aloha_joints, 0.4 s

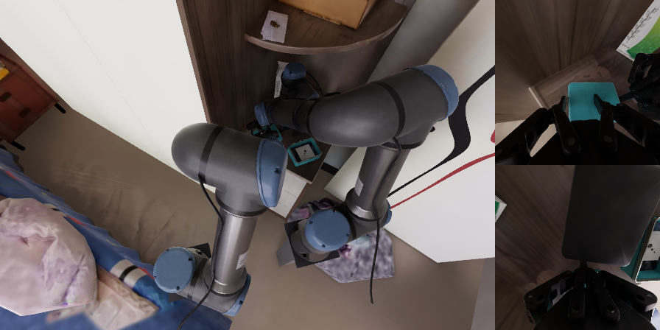R joints -81 -108 -119 -49 94 89, 483 -260 694, -12 5 -99, -98 -17 11, 1. L joints -124 -122 -127 14 108 -40, 464 -148 697, 62 -5 -78, 13 -98 17, 60. Camera -78 36 1648, 41 -10 -91, -24 -97 0
[-2.156, -2.128, -2.213, 0.236, 1.882, -0.697, 0.68, -1.405, -1.893, -2.072, -0.855, 1.638, 1.546, 0.01]

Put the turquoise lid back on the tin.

[-2.159, -2.132, -2.200, 0.228, 1.884, -0.701, 0.68, -1.399, -1.892, -2.073, -0.854, 1.638, 1.552, 0.00]
